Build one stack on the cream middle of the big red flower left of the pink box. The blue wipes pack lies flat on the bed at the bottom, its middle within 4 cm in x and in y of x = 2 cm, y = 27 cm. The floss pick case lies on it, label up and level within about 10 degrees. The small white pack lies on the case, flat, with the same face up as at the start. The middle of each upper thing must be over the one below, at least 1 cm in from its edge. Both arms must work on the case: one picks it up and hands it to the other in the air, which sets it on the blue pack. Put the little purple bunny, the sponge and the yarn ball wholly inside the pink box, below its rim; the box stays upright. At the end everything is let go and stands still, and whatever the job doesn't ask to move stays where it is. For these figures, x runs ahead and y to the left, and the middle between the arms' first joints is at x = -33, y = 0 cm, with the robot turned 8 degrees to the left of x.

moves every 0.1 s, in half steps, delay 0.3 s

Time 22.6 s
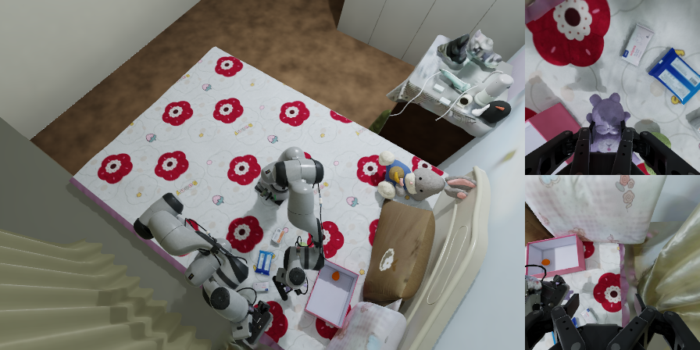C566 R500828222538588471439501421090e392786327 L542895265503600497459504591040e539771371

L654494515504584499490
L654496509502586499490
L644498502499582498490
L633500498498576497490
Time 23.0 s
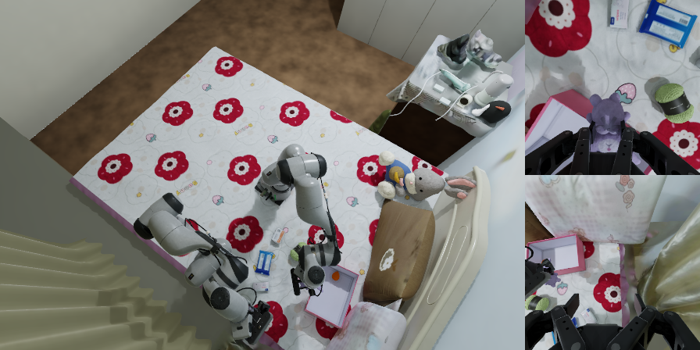C566 R500828222538588471439501421090e392786327 L569891267505600496503503600040e545771374

L595510494497558500490
L560516490497542500490
L524514489498526501490
L504508489500516500490
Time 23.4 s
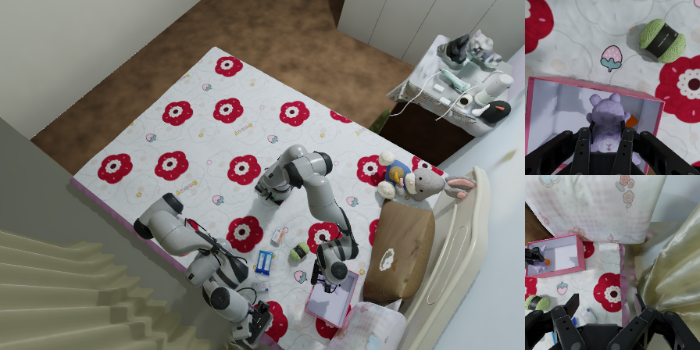C566 R500828222538588471439501421090e392786327 L589891269506600494535504594040e550772374

L497500492500510500490
L496494495500508500490
L495492494498508501490
L495492494498508501490
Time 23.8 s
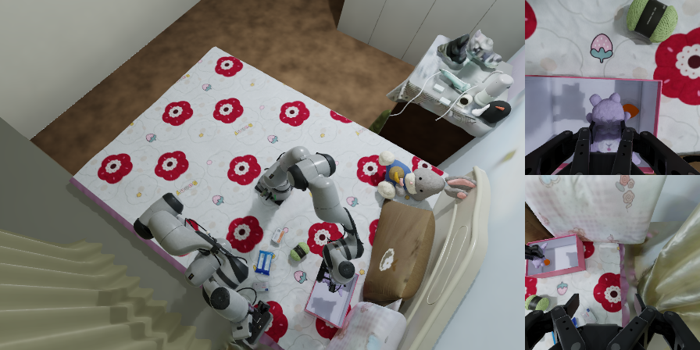C566 R500828222538588471439501421090e392786327 L592894268505600493542504591040e553774373

L495494496
L497496500
hold
L501498504
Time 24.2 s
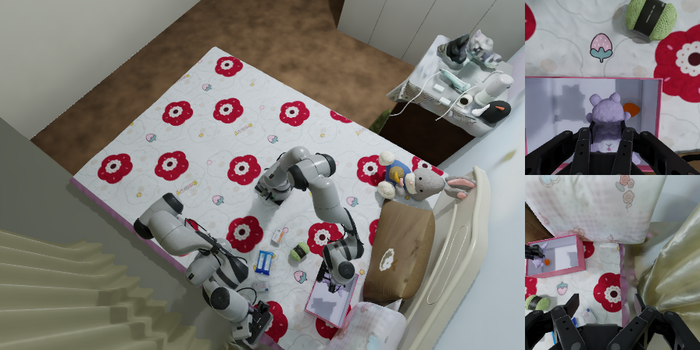C566 R500828222538588471439501421090e392786327 L592893267505600493545504589040e553774373

L501498504
hold
L497500502
L496500501
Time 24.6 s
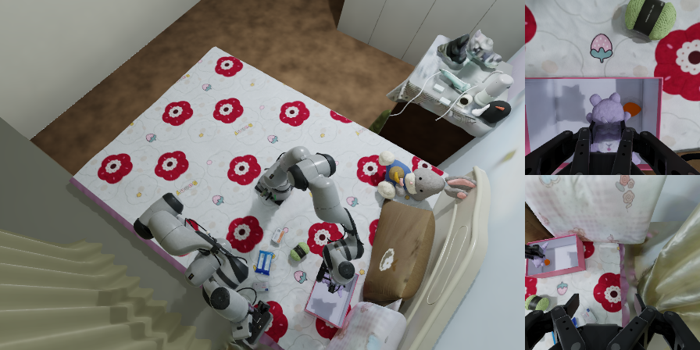C566 R500828222538588471439501421090e392786327 L592893267505600492546504589040e553774373

L494500502
L496500501
L497500502
L497500502
L493516498
L491534494
L493570490
L496602485
L501626482
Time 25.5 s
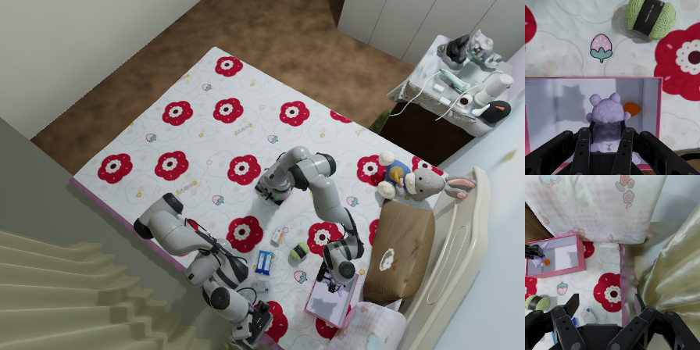C566 R500828222538588471439501421090e392786327 L592894267505600493546504589040e554774372

L508638481
L512622483
L514600482502498493490
L514570482501498492490
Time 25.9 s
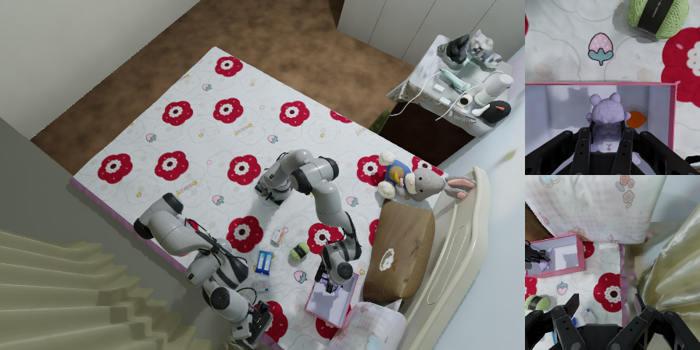C566 R500828222538588471439501421090e392786327 L590910267501600492546506589040e559779367

L516548481501498492490
L514526482500500490490
L515514484500500490490
L515508486500500490490
